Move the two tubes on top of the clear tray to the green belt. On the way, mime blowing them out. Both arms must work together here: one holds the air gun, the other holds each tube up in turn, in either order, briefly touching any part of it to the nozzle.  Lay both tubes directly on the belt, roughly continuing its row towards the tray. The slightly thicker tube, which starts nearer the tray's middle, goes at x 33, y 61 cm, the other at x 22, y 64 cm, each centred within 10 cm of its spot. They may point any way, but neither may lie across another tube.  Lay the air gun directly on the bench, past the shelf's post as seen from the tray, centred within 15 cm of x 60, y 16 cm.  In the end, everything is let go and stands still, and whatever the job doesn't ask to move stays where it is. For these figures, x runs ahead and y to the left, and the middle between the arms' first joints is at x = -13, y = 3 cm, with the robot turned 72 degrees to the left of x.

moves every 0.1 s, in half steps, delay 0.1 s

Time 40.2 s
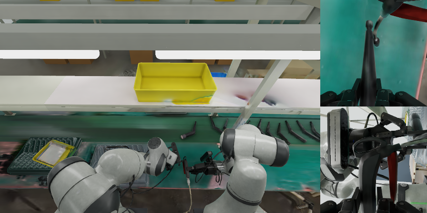C547 R538723328402482489482598499027e585623315 L515748346527596507522500402025e447607273

L502498495
L502498495
L502498495
L502498495
L502500495
L503500497
L503500497
R517506503499502492490 L499504518500496500490
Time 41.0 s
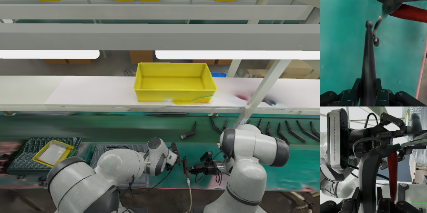C547 R538723328402482489482598499027e585622313 L515747346527596507522500402025e447607274

R536512506496502482490 L496510539500494500490
R558514507495504474490 L493516558500492500490
R564514502494504472490 L495516562500492500490
R564518500493506470490 L499514555500490500490
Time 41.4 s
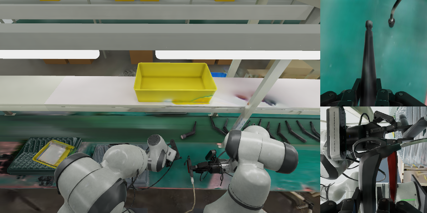C547 R548726331400499493499600497027e587618306 L514750355527596508527500404025e452608278

R561520499493504470490 L497514556500488500490
R562518501492504468490 L497516556500488500490
R564518502492504468490 L498516558502488499490
R564518502493504470490 L499516557502488499490
